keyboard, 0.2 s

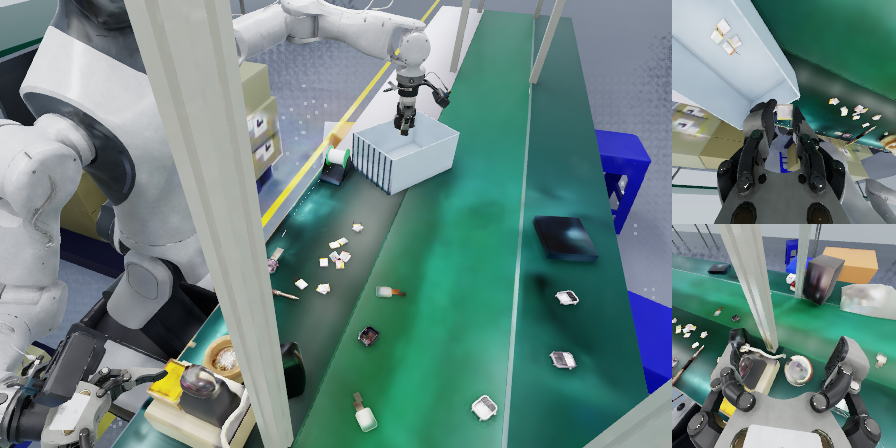R -228 513 190, 96 27 2, 1 2 -100, 121. L 207 576 1058, 2 100 0, -1 0 -100, 20. Camera 803, 0 67 74, 100 0 0

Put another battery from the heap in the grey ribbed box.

L> d9 f8 w26 q4 l1 x20
